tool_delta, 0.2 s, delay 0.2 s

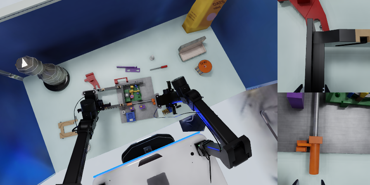R 131 899 102, -47 88 1, -17 -11 98, 22. L -235 909 91, -8 83 55, 99 -2 16, 22. Camera 968, 0 99 15, 100 0 0

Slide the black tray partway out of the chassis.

R500500500500500500501 L500486500501500500499
